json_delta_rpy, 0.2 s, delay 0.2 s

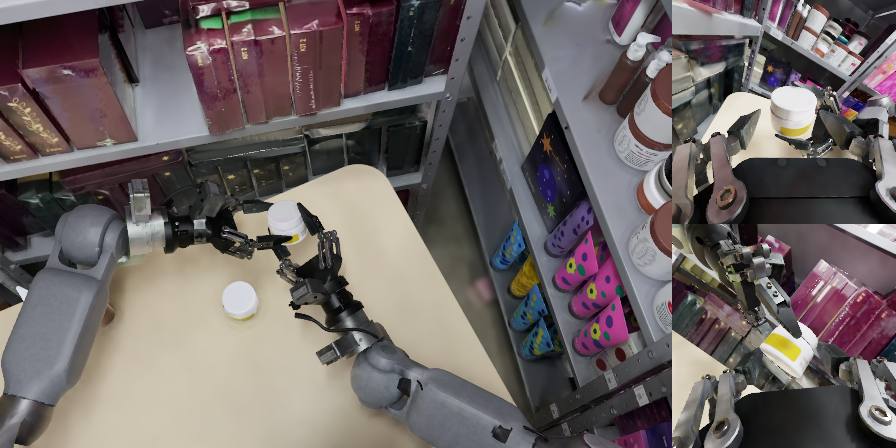R 565 -9 158, 89 40 21, 15 -70 70, 75. L 561 -3 160, 8 -96 -27, -89 -19 42, 84. Camera 109 -29 1181, 39 -5 -92, -14 -99 0

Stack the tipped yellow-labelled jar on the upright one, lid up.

{"right": {"position": {"x": 0.3, "y": -0.2, "z": -0.7}, "grip": 0.39}, "left": {"position": {"x": -0.3, "y": -0.5, "z": -0.3}}}
